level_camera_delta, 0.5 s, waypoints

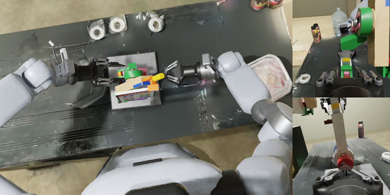R 17 1375 302, -96 26 -7, -4 11 99, 0. L -76 1240 288, 85 51 14, 15 2 -99, 42. Camera 1500, 0 99 16, 100 0 0

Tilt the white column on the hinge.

R500500500500500500500 L525518505500500501499
